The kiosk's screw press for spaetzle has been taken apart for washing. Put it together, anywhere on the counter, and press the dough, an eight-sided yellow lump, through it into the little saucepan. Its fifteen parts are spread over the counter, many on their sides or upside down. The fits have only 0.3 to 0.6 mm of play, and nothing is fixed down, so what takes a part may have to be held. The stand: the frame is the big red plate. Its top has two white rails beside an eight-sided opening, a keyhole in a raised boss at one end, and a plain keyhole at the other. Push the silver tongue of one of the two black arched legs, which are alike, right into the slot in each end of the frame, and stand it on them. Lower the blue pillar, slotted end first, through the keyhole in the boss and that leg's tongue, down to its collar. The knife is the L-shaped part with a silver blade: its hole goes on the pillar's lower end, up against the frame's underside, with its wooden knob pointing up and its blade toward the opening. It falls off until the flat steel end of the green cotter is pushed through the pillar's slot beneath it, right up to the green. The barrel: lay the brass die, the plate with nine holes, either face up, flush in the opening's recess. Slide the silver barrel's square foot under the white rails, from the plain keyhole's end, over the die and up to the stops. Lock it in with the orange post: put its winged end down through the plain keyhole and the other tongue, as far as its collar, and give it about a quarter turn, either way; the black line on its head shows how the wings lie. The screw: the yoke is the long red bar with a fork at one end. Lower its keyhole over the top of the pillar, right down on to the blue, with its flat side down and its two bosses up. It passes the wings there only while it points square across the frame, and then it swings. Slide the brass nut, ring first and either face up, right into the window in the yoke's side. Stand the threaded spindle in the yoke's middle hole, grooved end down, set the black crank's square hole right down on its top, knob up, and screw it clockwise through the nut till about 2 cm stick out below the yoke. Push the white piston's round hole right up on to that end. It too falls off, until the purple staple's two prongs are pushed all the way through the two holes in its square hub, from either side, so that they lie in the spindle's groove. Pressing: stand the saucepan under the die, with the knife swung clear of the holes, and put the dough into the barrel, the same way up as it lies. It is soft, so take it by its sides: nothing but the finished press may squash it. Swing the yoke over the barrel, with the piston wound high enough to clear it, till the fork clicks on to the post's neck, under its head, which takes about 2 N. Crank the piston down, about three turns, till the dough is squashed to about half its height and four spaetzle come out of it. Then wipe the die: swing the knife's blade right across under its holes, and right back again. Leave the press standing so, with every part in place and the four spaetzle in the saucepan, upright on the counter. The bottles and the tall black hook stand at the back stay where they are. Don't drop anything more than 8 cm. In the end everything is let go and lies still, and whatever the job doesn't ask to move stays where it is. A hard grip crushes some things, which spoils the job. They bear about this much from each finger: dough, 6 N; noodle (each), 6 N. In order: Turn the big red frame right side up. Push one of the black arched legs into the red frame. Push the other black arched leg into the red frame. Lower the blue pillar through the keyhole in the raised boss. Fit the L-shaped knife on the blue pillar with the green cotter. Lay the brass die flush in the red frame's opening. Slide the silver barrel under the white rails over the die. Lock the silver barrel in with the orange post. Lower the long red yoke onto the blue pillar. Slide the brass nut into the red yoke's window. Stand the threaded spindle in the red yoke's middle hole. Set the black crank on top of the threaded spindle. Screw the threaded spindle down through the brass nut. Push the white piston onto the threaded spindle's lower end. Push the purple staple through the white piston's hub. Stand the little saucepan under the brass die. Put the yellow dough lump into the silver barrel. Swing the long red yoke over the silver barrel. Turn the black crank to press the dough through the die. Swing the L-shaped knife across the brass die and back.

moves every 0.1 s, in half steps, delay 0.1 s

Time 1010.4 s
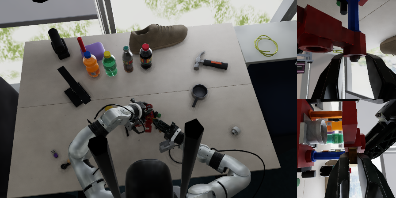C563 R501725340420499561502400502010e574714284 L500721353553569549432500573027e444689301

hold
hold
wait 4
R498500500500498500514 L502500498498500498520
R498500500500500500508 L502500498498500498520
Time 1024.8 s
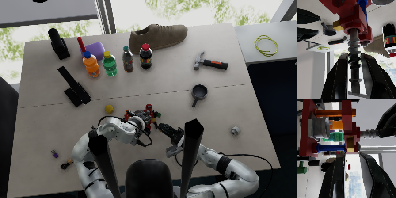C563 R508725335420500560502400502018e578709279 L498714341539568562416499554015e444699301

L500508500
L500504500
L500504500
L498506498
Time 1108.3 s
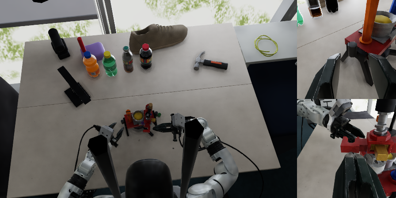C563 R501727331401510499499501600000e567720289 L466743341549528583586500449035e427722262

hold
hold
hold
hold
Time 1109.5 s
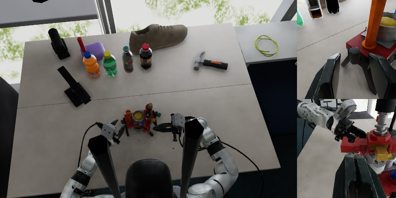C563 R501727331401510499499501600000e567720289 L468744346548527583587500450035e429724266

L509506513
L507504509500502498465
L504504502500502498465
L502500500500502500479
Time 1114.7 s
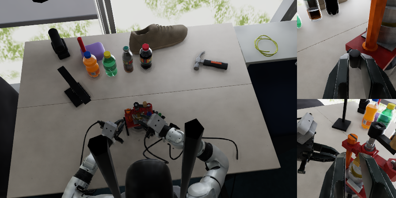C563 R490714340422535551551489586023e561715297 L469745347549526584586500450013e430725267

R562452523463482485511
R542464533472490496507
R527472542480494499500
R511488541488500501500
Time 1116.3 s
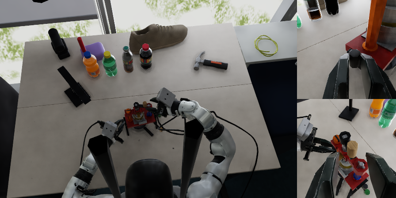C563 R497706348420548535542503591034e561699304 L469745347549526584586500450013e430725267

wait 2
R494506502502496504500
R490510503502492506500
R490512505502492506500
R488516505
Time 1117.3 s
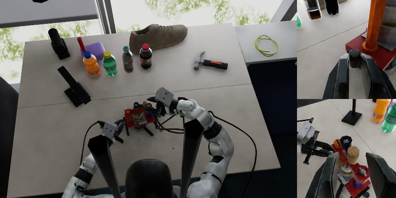C563 R494707350416544533538503593034e560700304 L469745347549526584586500450013e430725267

R492514501498500498466
R496510500500500498466
R498508500500500498479
R498508500500500498486
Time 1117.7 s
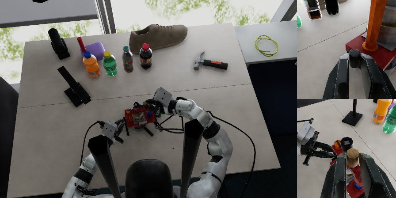C563 R493708350416544532537503593015e559701305 L469745347549526584586500450013e430725267

R498508500500500498486
R498508500500500498486
R498508500
R500508500
R500506498
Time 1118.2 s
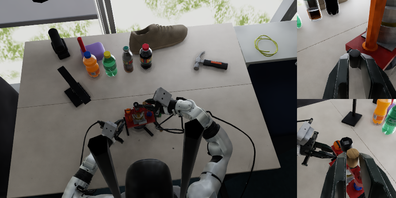C563 R493708350416544533537502593015e559701305 L469745347549526584586500450013e430725267

R500506498
R500506498
R500506498
R500506498
R500504498
R500504500
R500504500
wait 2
R500502494
R499500490
R495500482502500500490
R492502475
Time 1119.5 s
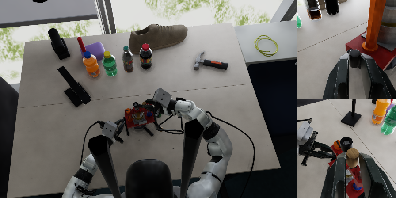C563 R492708349417544534538500592015e559702304 L469745347549526584586500450013e430725267

R488502471
R484502471
R480502474
R479500480
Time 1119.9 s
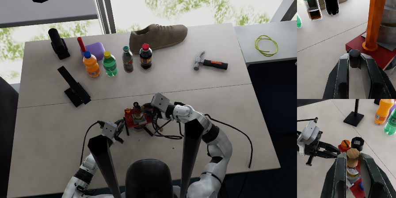C563 R489709344416544533537500593015e559703304 L469745347549526584586500450013e430725267

R479500486
R479500490
R477500492
R476500496
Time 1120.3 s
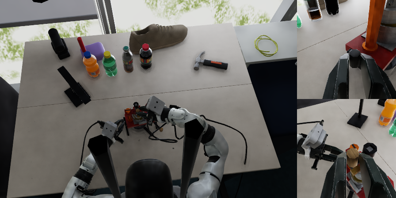C563 R485709342416543533537501593015e556704306 L469745347549526584586500450013e430725267

R476498500
R476500502
R475500506
R475498510
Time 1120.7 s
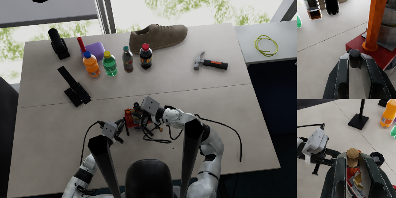C563 R481709343417544534538501593015e552705307 L469745347549526584586500450013e430725267

R477500514
R479500516
R482500521
R484500523
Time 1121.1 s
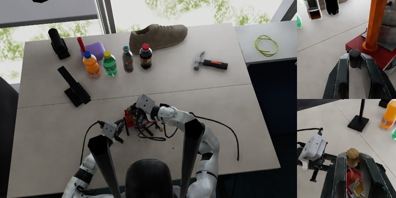C563 R477709345417544534538501592015e549704309 L469745347549526584586500450013e430725267

R488498525
R490498527
R494498530
R498496530
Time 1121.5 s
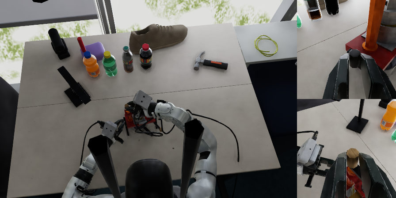C563 R475710349417544533537502593015e547702310 L469745347549526584586500450013e430725267

R502496530
R506496533
R512496533
R515496535
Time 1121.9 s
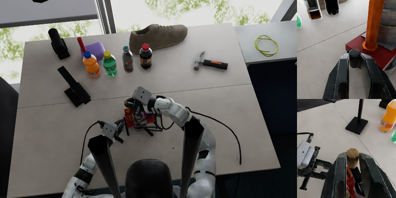C563 R475710354416544532537502593015e545700310 L469745347549526584586500450013e430725267

R520496530
R524496528
R528496524
R530496522
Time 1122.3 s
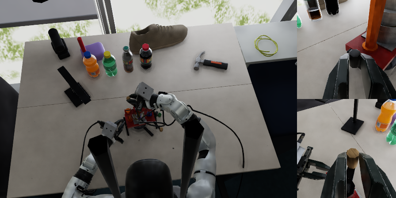C563 R478710357416543532537502593015e546699310 L469745347549526584586500450013e430725267

R533498518
R533498514
R533498510
R534500506
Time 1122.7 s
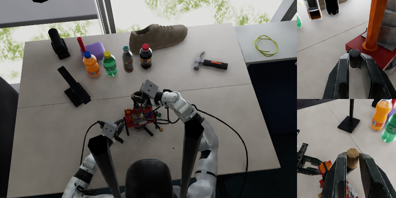C563 R483710359416543533537502593015e548699310 L469745347549526584586500450013e430725267

R532500500
R532500496
R531500492
R529502488
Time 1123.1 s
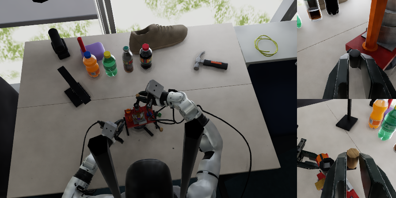C563 R487710359416543533537500593015e552699308 L469745347549526584586500450013e430725267

R527502484
R525504482
R517502481
R511502483
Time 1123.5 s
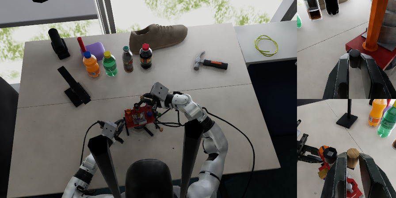C563 R491710356416543534538499593015e556700307 L469745347549526584586500450013e430725267

R507502490
R504502494
R502502496
R502502496
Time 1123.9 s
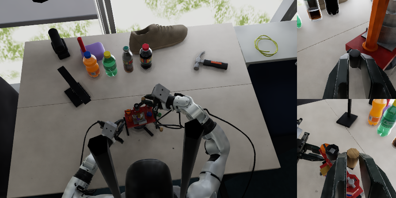C563 R492710356417543535538499593015e557700306 L469745347549526584586500450013e430725267

R502502496
R502502496
hold
hold
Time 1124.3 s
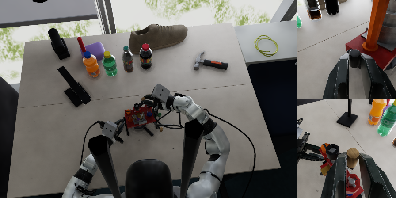C563 R492710355417543534538500593015e557700306 L469745347549526584586500450013e430725267

hold
hold
R502502496
R505502492
R505502486500498498490
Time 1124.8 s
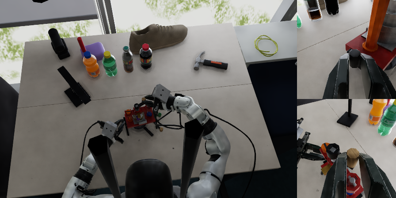C563 R492710355416543534538500593015e558700306 L469745347549526584586500450013e430725267

R503504482500498496490
R502504478
R498506476498498496490
R492506471
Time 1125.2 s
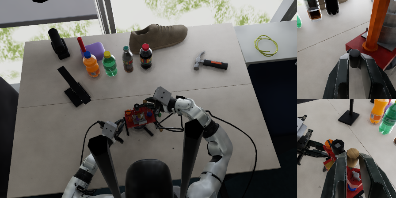C563 R493710352417544534537499593015e559701305 L469745347549526584586500450013e430725267

R490508471
R486506469
R482506467
R478508468496496498490
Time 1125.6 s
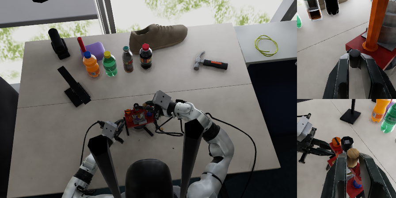C563 R492710348418545534538498593015e560702304 L469745347549526584587500450013e430725267

R476508472
R479508482
R481506487
R479506490
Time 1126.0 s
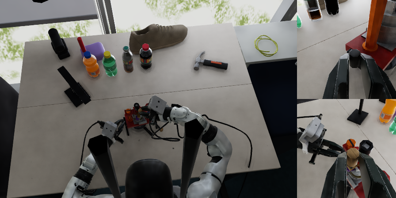C563 R488711343417546531535499594015e558703305 L469745347549526584587500450013e430725267

R479506492
R478506496
R476506498
R474506502
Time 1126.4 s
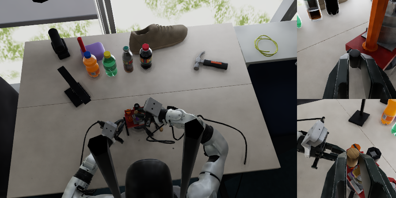C563 R484711342417545532536499593015e556704306 L469745347549526584587500450013e430725267

R474506504
R475506506
R475508510
R475506514
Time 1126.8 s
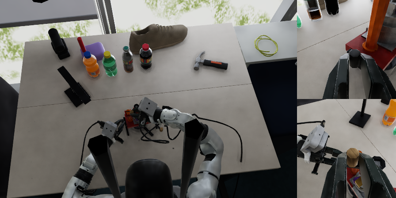C563 R479711343417546533537500593015e552704308 L469745347549526584587500450013e430725267

R477506516
R479506518
R480504521
R484504525
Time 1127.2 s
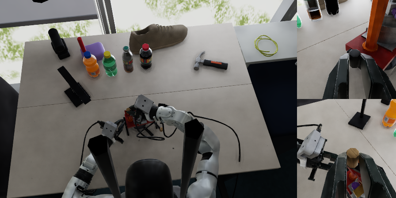C563 R476712346417546532536501593015e549702309 L469745347549526584587500450013e430725267

R486504527
R488504529
R492502531
R498504530
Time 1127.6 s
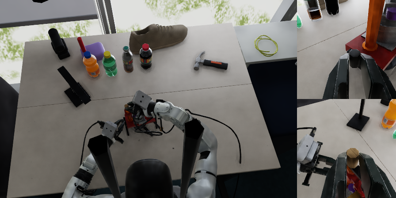C563 R475712350417546531535501594014e547701310 L469745347548526584587500450013e430725267

R502504532
R506504533
R509504537504504498490
R515504537506506496490
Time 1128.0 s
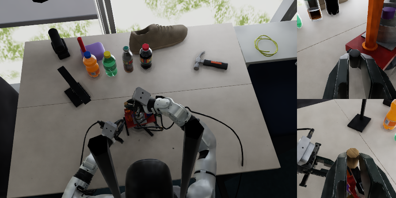C563 R475712353416546529533502594014e545700310 L469745347548526584587500450013e430725267

R520502534504504496490
R526502530504506496490
R532502530504506496490
R536502529504506496490
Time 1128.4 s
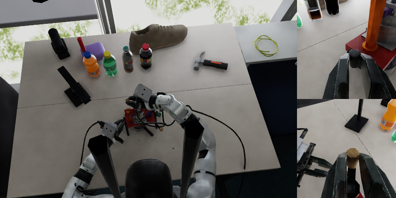C563 R477712356416545529533502594014e545699310 L469745347548526584587500450013e430725267

R536504523504506496490
R533504514502504496490
R531506510
R532506504
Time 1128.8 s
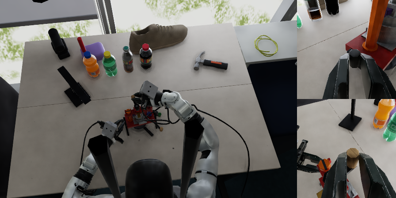C563 R482712359416545531535501594014e548698310 L469745347548526584587500450013e430725267

R532508500
R524508498
R516506495
R510506497
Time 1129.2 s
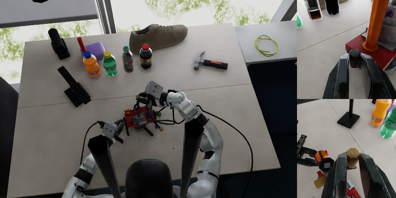C563 R486712359416545531535500594014e551699309 L469745347548526584587500450013e430725267

R506508498
R504508502
R504508502
R504508502
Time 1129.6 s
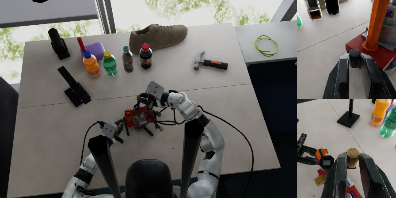C563 R487712358417545532535500594014e552699308 L469745347548526584587500450013e430725267

R502508502
R502508502
R502508502
R504506502
R504506502
R502508502
R502508502
R502508502
R506504498
R508502497500500500490
R515502493
R517504491502502498490
R517506487
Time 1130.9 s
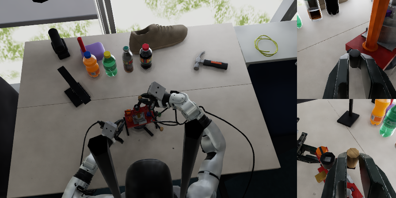C563 R489712357416545532535500594014e554699307 L469745347548526584587500450013e430725267

R515506483
R513508481
R512508477
R506508474
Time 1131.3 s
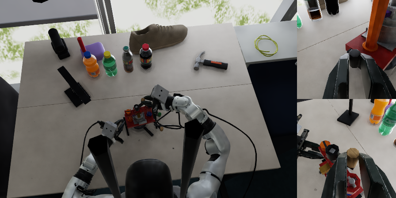C563 R492712354417544534537498593014e558700305 L469745347548526584587500450013e430725267

R504508470
R500508470
R496508468
R490508467
